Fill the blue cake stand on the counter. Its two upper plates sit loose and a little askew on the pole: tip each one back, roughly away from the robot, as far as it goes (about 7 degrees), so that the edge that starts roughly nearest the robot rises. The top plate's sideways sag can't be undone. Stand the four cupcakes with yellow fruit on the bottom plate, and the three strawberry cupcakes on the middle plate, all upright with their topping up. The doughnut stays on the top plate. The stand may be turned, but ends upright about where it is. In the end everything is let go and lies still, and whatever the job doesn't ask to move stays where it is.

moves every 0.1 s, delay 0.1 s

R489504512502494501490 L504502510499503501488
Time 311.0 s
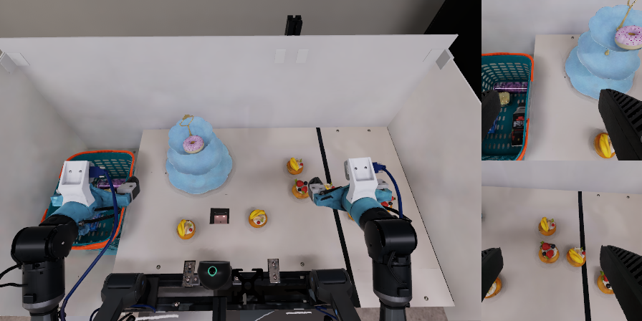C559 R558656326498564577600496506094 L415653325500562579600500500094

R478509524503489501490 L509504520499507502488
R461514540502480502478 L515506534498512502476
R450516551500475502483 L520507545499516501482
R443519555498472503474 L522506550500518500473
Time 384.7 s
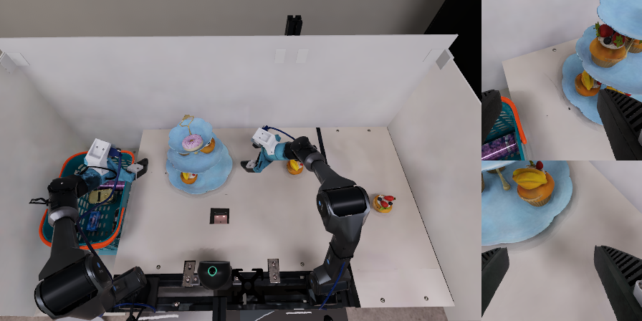C559 R506715382438569537553501585082 L408685363532554578592501462092

R548493489503533492500
R548492489505533495500
R550491489509533498506
R551491488512532501506
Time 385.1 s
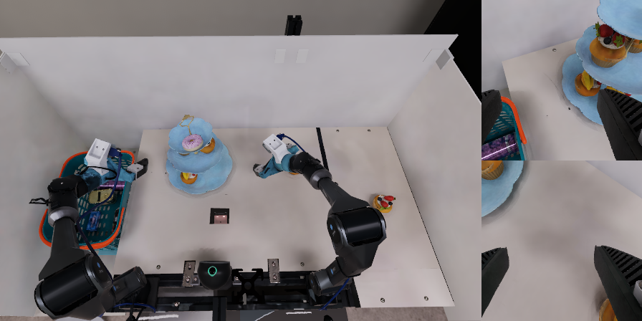C559 R522715377463574556579493561084 L408685363532554578592501462092

R551490488515531505506
R550489488517529508500
R547489490518525511500
R531489495514517510500
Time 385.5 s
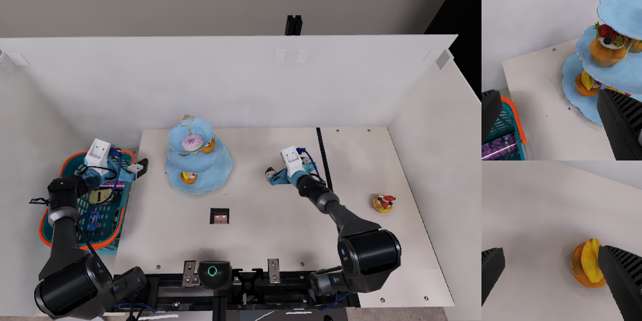C559 R538715371483566574595490531090 L408685363532554578592501462092

R530489494515515513500
R524489495514512511500
R521489496512510511500
R511488500509505506500
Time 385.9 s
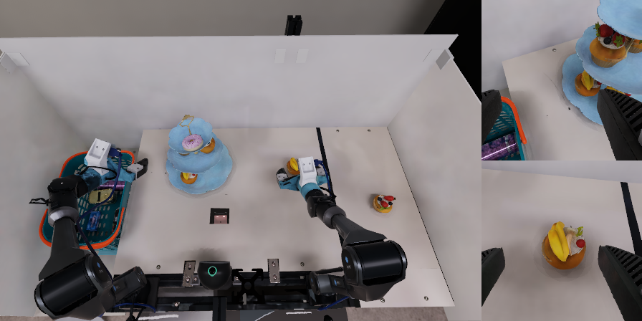C559 R548716368490555583599499513090 L408685363532554578592501462092

R505488503507502503500
R501489504505501502500
R501490504504501501500
R501491503503501501500
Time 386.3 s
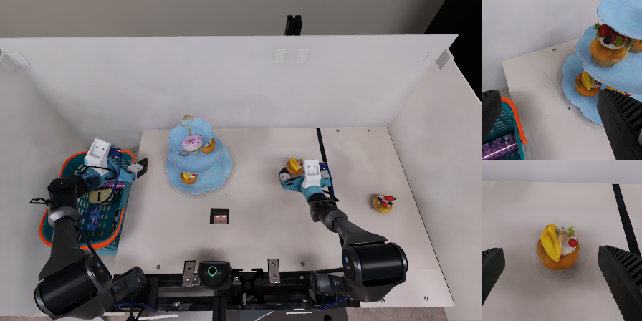C559 R549715368491552585599502510090 L408685363532554578592501462092

R501491503503501501500
R501492503503501501500
R501494503
R501496502
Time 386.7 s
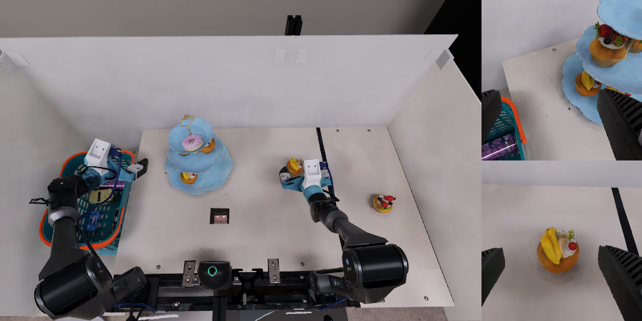C559 R549714368491551586599502510090 L408685363532554578592501462092

R501498501
hold
hold
hold
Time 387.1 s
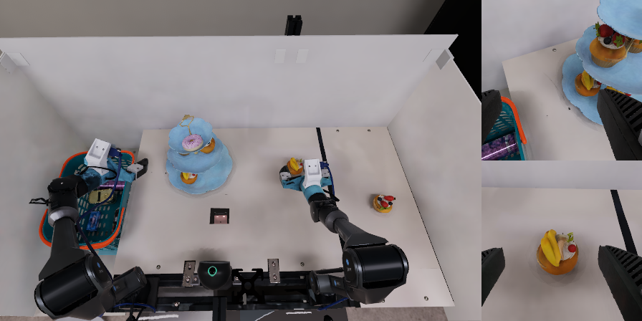C559 R549713369491550586600502509090 L408685363532554578592501462092

R501511507
R501522514
R500536523
R498544529
R497537528
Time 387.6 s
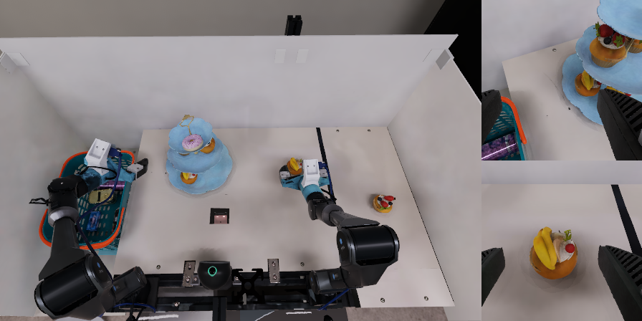C559 R550720373492550586600503508090 L408685363532554578592501462092

R497528525
R497518517501498499493
R497512512500498500493
R497508506
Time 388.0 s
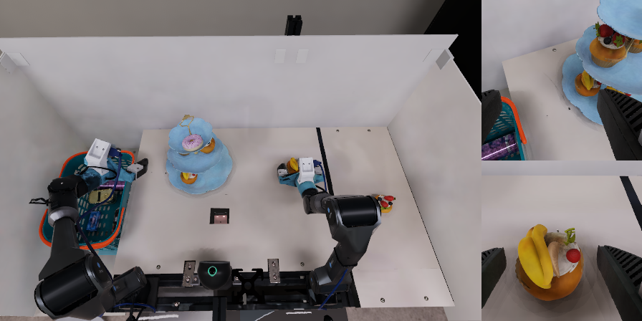C559 R550729381492549587600502508086 L408685363532554578592501462092

R497506503
R497505501
R498505500
R498505500
R498505500
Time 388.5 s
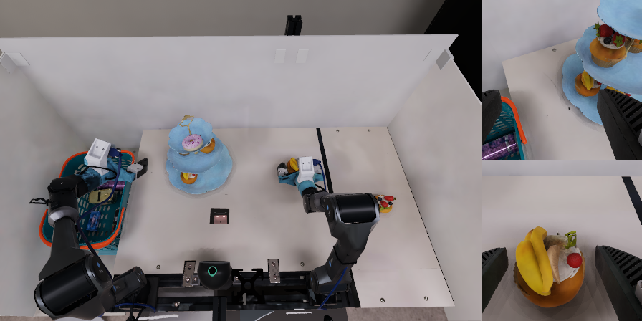C559 R550729382491549587600503508084 L408685363532554578592501462092

R498504500
R499502500
hold
hold
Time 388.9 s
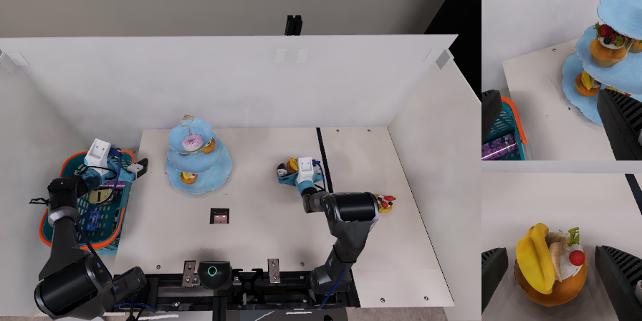C559 R549730382491549586600503509084 L408685363532554578592501462092

hold
hold
R500501500500500499460
R500501500500501499460
R500501500500501500465
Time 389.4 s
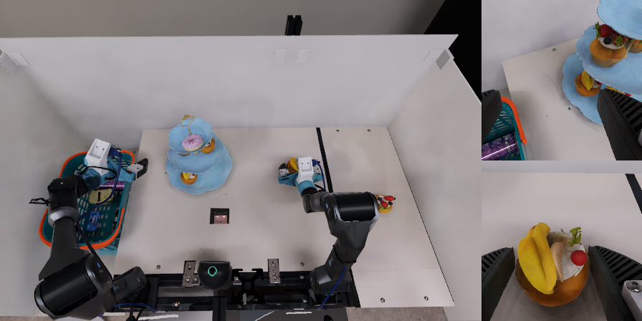C559 R549731382491549586600503509066 L408685363532554578592501462092

R499500500500500500473
R500495500500500500473
R500490500500500500473
R497482499
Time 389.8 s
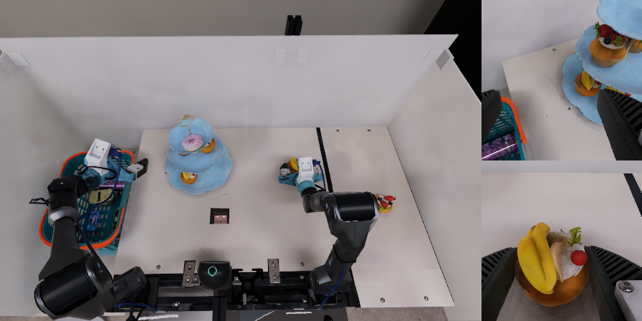C559 R549730382491549586600503509062 L408685363532554578592501462092

R493475498500498500490
R480474495501494500490
R468477492500490499490
R446483487500484500490
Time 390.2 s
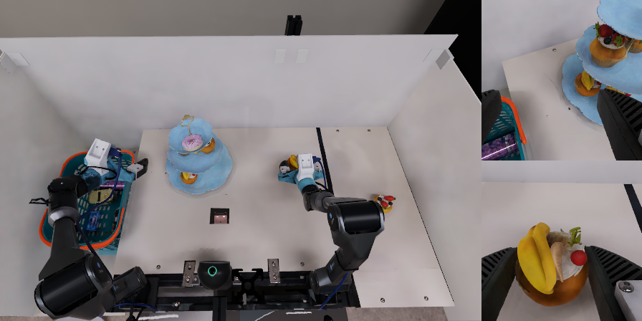C559 R548725381490549586599503510062 L408685363532554578592501462092

R431488483499479500490
R421493480500476500490
R419495478500475500490
R419496478500476500490
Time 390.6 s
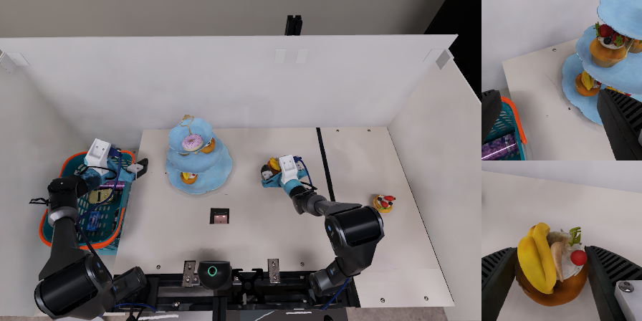C559 R528721376472550582595502531062 L408685363532554578592501462092

R420497477500476500490
R427499478500479500490
R435502479499481500490
R455502485499487499490
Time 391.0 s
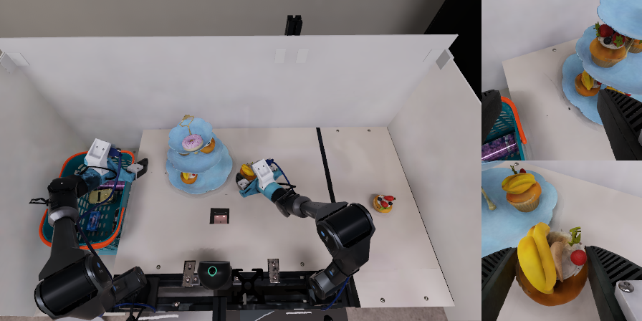C559 R501720369451548572583502556062 L408685363532554578592501462092

R471502490499491499490
R486502494499496499490
R495502497
R499502498
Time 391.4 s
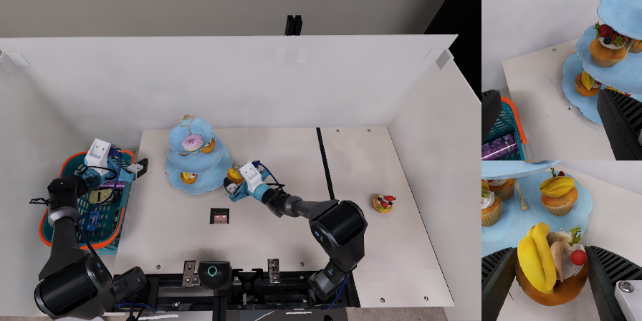C559 R489720365442548566576502566062 L408685363532554578592501462092

R499501498
R499501498
R499501498
hold
hold
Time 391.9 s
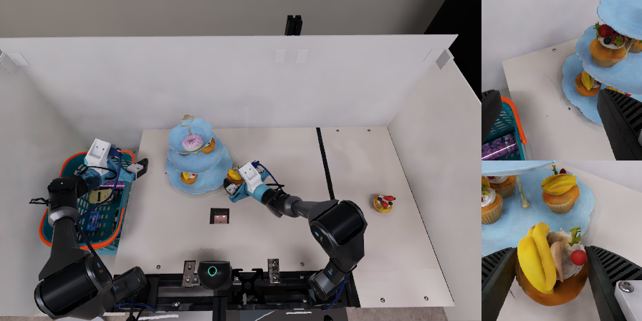C559 R489721364442549565575502566062 L408685363532554578592501462092

hold
hold
R493500504
R487501507
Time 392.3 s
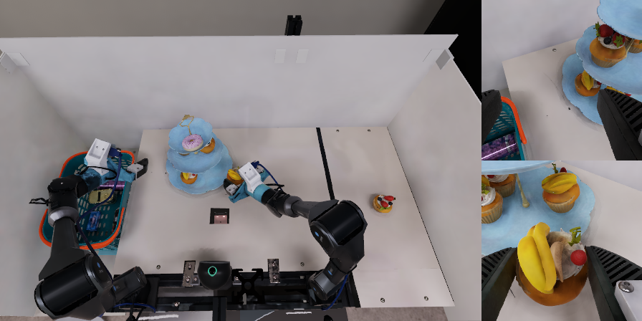C559 R489721364442550565575502566062 L408685363532554578592501462092

R479503513
R475506516
R472507517
R472508517
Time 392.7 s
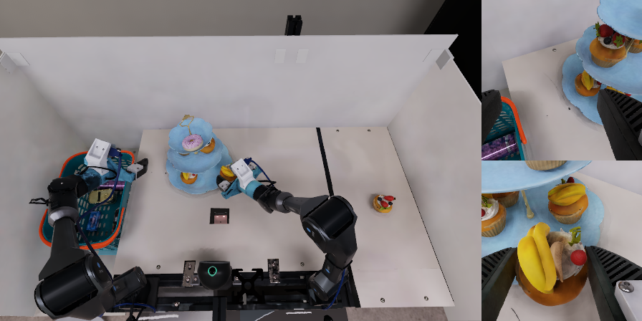C559 R481721369442549565575503566062 L408685363532554578592501462092

R474511516
R476514515500500500490
R480513513
R483511511
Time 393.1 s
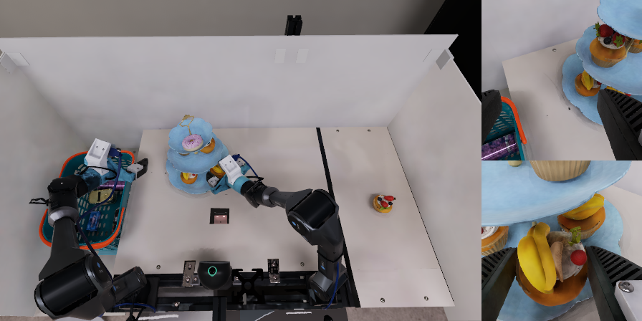C559 R473724373442549565575503566062 L408685363532554578592501462092

R488509509
R492509506
R497509503
R499507501
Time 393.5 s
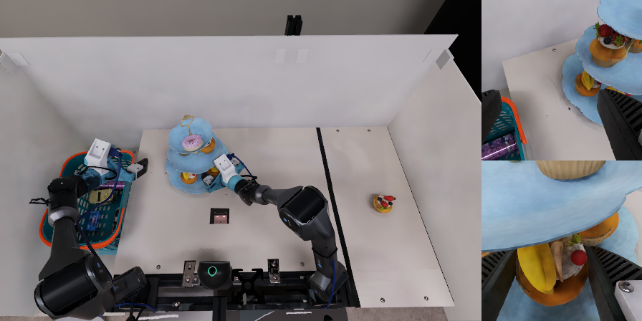C559 R468727376441549565575504566062 L408685363532554578592501462092

R500504501501500499516
R500501502502500499516
R500500502502500500512
hold
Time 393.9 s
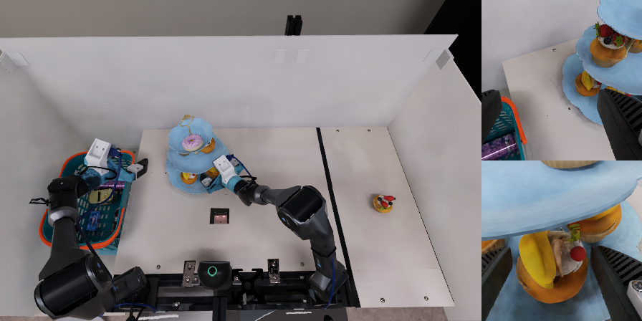C559 R468729376442550564576503565076 L408685363532554578592501462092

hold
hold
hold
hold
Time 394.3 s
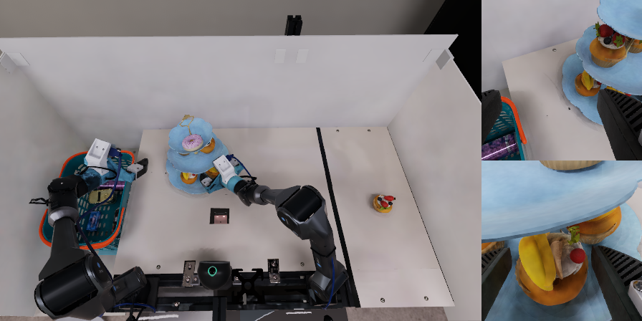C559 R467729376442549565575503566077 L408685363532554578592501462092

hold
hold
R507498492
R514494484
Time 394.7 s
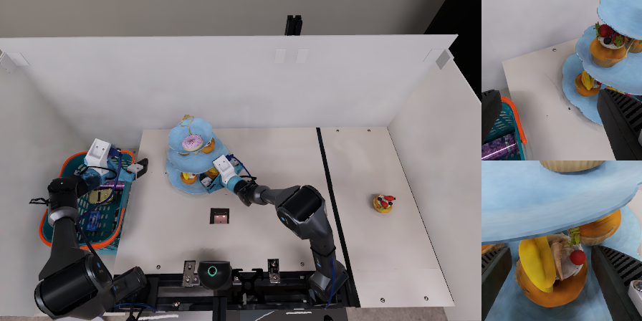C559 R468729376442549565575503566077 L408685363532554578592501462092

R525482470
R532469461500499500500
R537465461500500500500
R539469465499502500500
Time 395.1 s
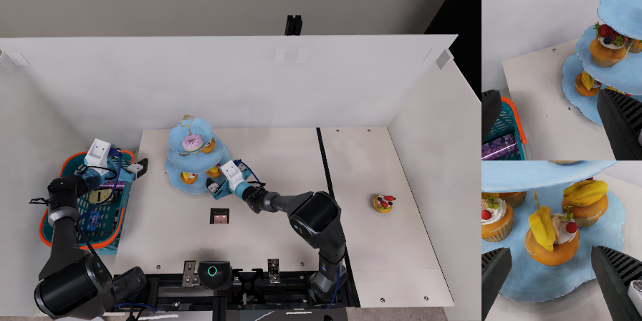C559 R476723367442549565575502566077 L408685363532554578592501462092

R553481470496507500505
R568489474494511499505
R582497479493517499506
R587502482492520500500
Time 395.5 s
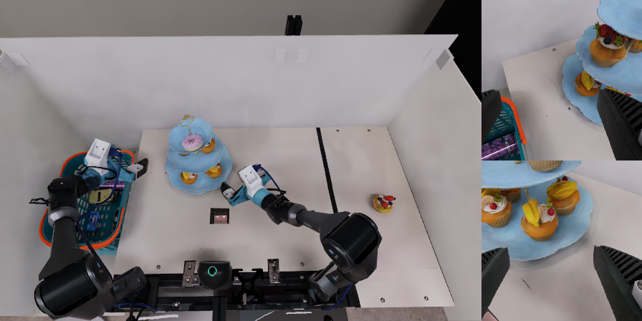C559 R493714358447550568580503560082 L408685363532554578592501462092

R589505484493523501505
R589506484494524501500
R589506483496526501506
R589507483497527502500
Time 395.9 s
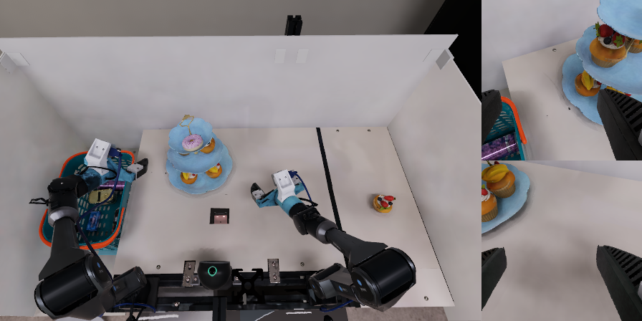C559 R523714355465553578593506537088 L408685363532554578592501462092

R588506482499529501500
R588506481500530501500
R587505479501531499500
R587504477501532498500
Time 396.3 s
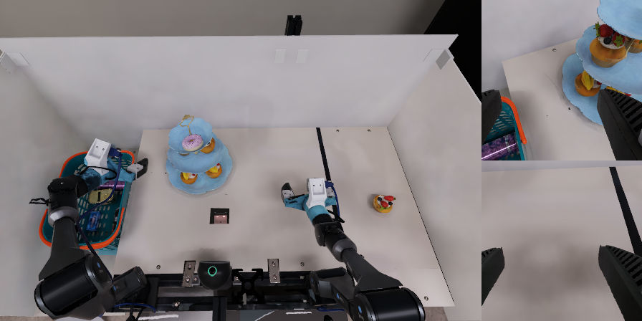C559 R549714352489552585599507508091 L408685363532554578592501462092

R586501476503532498500
R586498476504532497500
R585495474505532496500
R583494473504531495500
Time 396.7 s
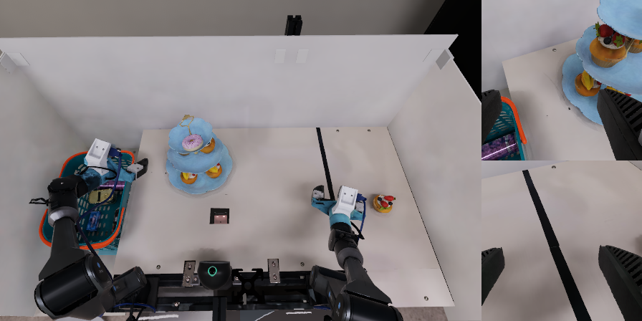C559 R583715344527549583594505466091 L408685363532554578592501462092

R580496472504529496500
R578495471503528496500
R561493479504521496500
R544492486503514496500
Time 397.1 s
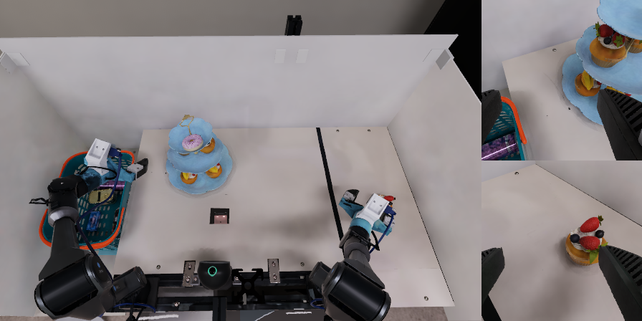C559 R609714336556544570578503437091 L408685363532554578592501462092

R524495493502507498500
R512497497501503499500
R504499500
R502499501
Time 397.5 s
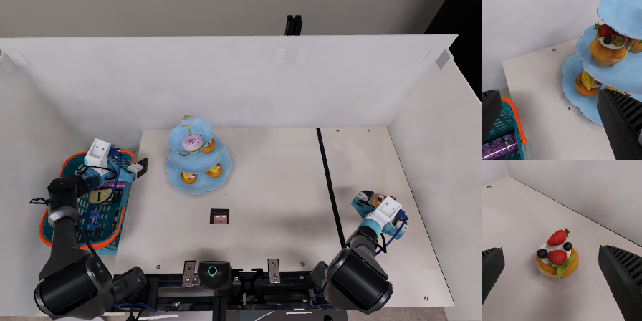C559 R618713333563541566571502430091 L408685363532554578592501462092

R501499501
hold
hold
hold
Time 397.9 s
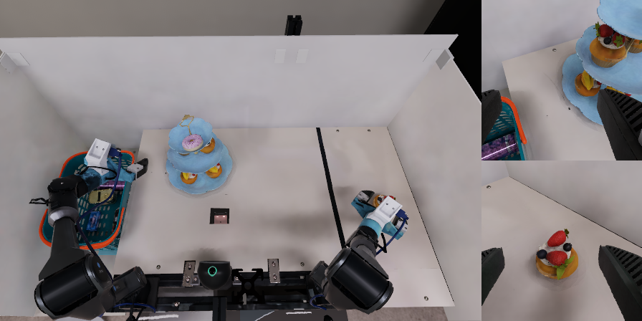C559 R618713333563541566572502430091 L408685363532554578592501462092

hold
hold
R504508503
R508515506
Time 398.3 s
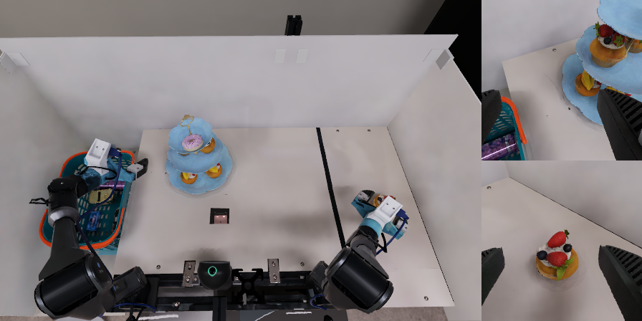C559 R618713334563541566572502430091 L408685363532554578592501462092

R513524511
R516529514
R517528516
R517525516
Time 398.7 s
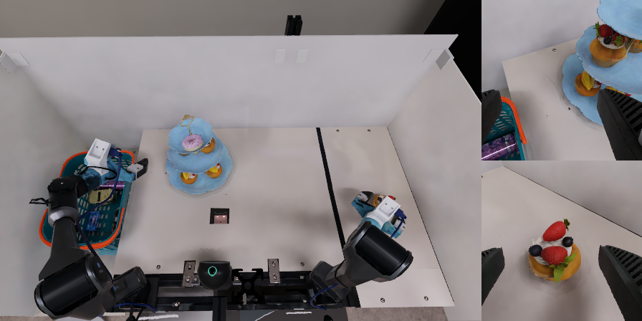C559 R622722337562543565571502430091 L408685363532554578592501462092

R515519514
R512514512
R508509508501500499494
R505505505500500499494
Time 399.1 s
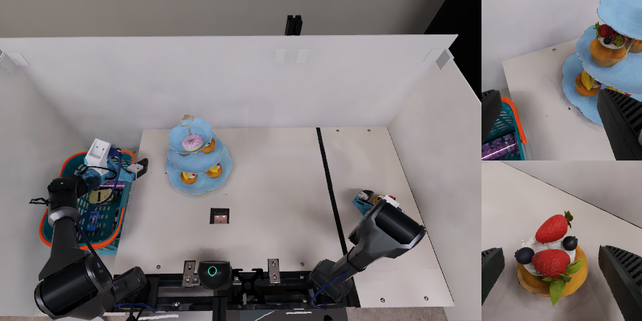C559 R627729342563542566572502430090 L408685363532554578592501462092

R502502502
hold
hold
hold
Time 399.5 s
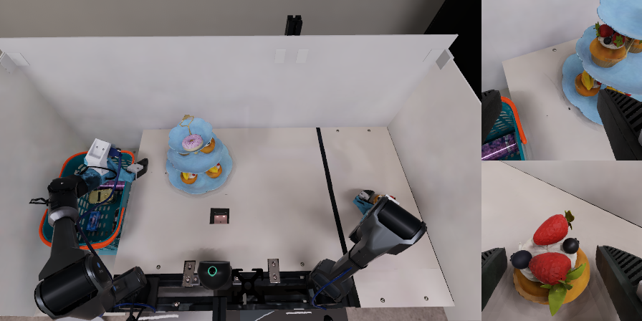C559 R628730342563541566572502430086 L408685363532554578592501462092

R499500500500500500460
R499501500500500500460
R500501500500500500463
R500501500500500500477
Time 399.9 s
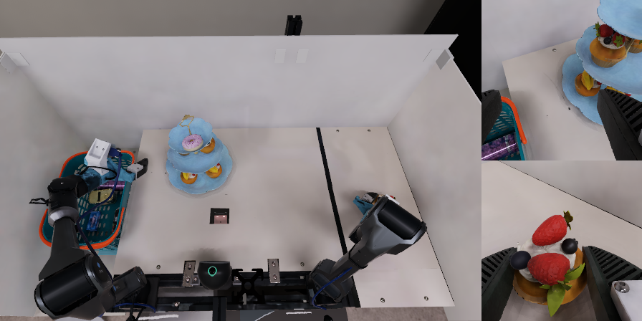C559 R628730343563541566572502430058 L408685363532554578592501462092

R500495499500500500477
R501490499500500500477
R496481501500499501490
R491475502499498501490
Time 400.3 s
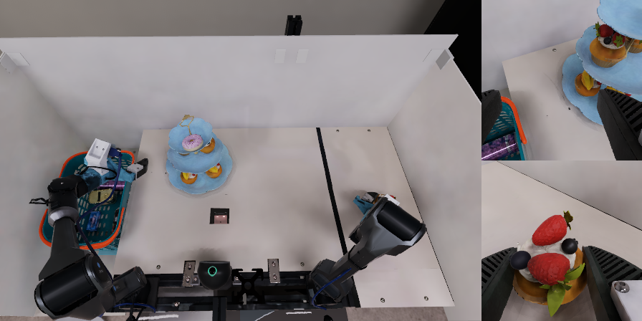C559 R628729342563541566572502430058 L408685363532554578592501462092

R474472507497491501490
R458472511496485501490
R438477515495478501490
R423483516493474501490
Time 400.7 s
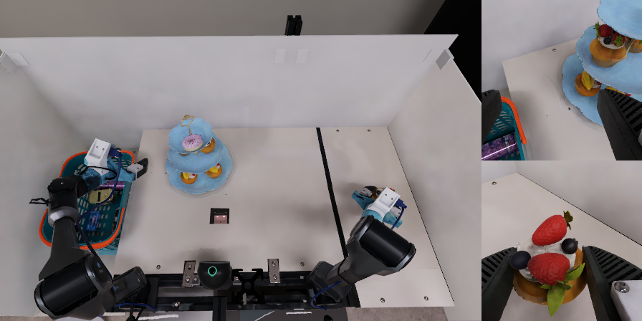C559 R620718345556541572578501438058 L408685363532554578592501462092

R416487515492472501490
R415489514493471501490
R416490512493472502490
R416490510493472502490
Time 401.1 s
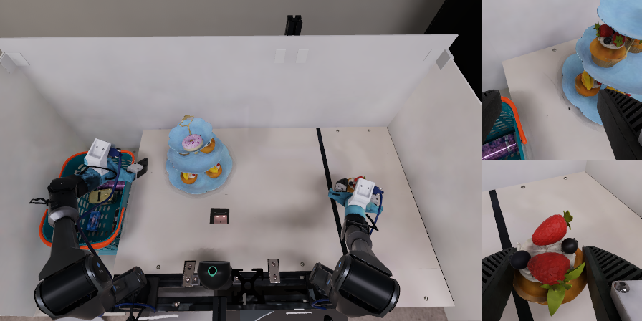C559 R593711351531545584594499466058 L408685363532554578592501462092

R417489509493473502490
R420485509494474501490
R421482508495476501490
R422482507495478501490
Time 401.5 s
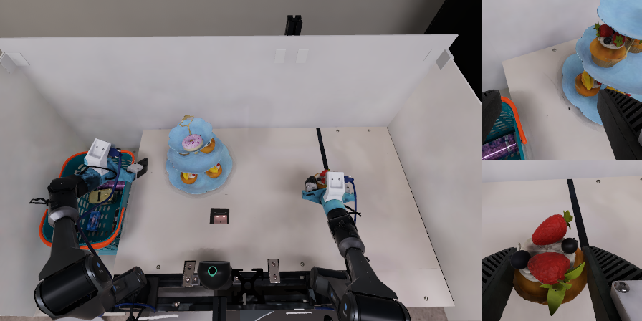C559 R567709354504551586600500495058 L408685363532554578592501462092

R422483505495481501490
R423483505495483501490
R423486504494487500490
R424488503494490499490
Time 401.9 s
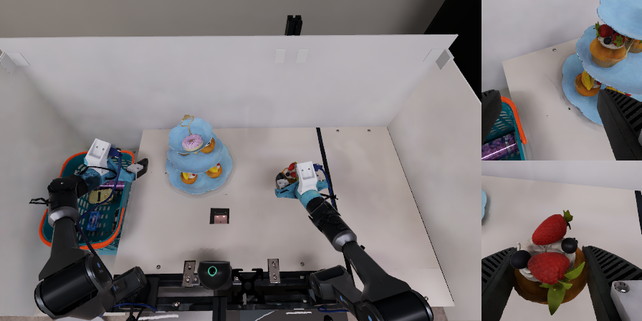C559 R535702356478556580597503524058 L408685363532554578592501462092

R426488503496495498490
R427488503496497498490
R428489503497501498490
R428488503497503497490
